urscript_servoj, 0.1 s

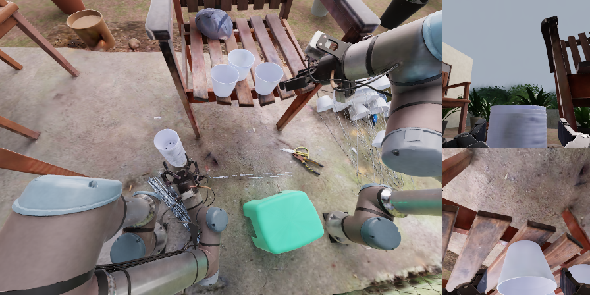R joints -36 -87 -87 -58 77 17, 514 -104 491, 54 36 -76, -55 84 1, 88. L joints -7 -80 136 -20 -34 -29, 336 326 263, 88 35 32, 38 -93 -2, 88. Camera 136 154 844, 38 -4 -93, -5 -100 3
servoj([-0.6237, -1.5224, -1.5156, -1.0055, 1.3459, 0.2999]) # right
rq_move(0) # right
servoj([-0.1245, -1.3916, 2.3668, -0.3571, -0.5964, -0.5017]) # left
rq_move(0) # left

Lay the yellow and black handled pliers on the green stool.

servoj([-0.5654, -1.3068, -1.8533, -0.8199, 1.2626, 0.3864]) # right
rq_move(1) # right
